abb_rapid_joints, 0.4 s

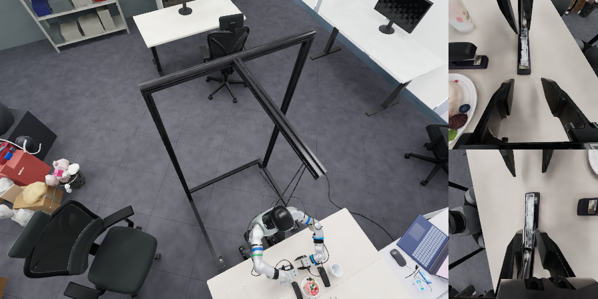R joints -97 -46 98 14 65 41 52, 277 -53 61, -20 39 -90, 95 -14 -28, 20. L joints -65 47 -70 31 -40 -8 -66, 289 53 42, -15 -76 -64, -98 18 2, 48. Camera 138 -433 1800, -44 23 -87, 47 88 0
T_ROB_R: MoveAbsJ [-96.7,-45.6,97.8,13.7,65.4,40.6,52.4], vmax, fine, tool0;
T_ROB_R: g_MoveTo 19.7;
T_ROB_L: MoveAbsJ [-64.7,47.2,-70.0,31.5,-40.2,-8.2,-66.5], vmax, fine, tool0;
T_ROB_L: g_MoveTo 47.5;

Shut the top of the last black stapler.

T_ROB_R: MoveAbsJ [-90.0,-55.0,98.7,40.8,51.7,1.6,78.4], vmax, fine, tool0;
T_ROB_R: g_MoveTo 20.2;
T_ROB_L: MoveAbsJ [-64.5,40.7,-71.9,32.7,-37.6,-5.8,-61.3], vmax, fine, tool0;
